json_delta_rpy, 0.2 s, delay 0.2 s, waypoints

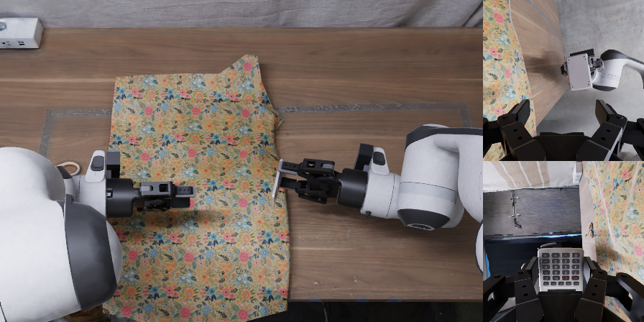R 496 -62 182, 25 97 -5, -6 -3 -100, 53. L 454 129 178, 9 -97 -21, -15 -22 96, 80. Camera 35 32 1146, 46 -1 -89, -1 -100 0

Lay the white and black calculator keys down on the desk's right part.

{"right": {"position": {"x": 1.9, "y": 2.7, "z": 13.3}, "rotation": {"roll": 1.6, "pitch": -2.6, "yaw": -0.5}, "grip": 0.15}, "left": {"position": {"x": -11.1, "y": -79.9, "z": 20.0}, "rotation": {"roll": -11.7, "pitch": 7.8, "yaw": 8.4}, "grip": 0.98}}
